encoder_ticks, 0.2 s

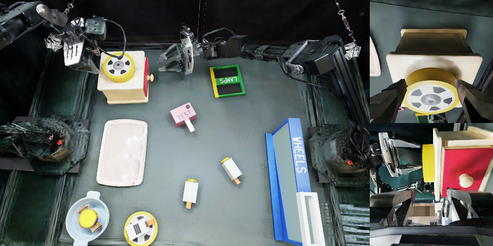R joints -41 51 -15 110 63 -39, 261 132 123, -30 96 -1, -2 -2 -100, 47. L joints 71 -21 36 -18 66 71, 234 328 164, 4 -33 -94, 99 10 1, 60. Camera -201 28 784, 36 2 -93, 4 -100 -1
1582,2623,1873,3305,2769,1607,47,2859,1811,2461,1838,2802,2852,60

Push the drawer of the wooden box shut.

1590,2637,1842,3306,2762,1612,47,2859,1811,2461,1838,2802,2852,61
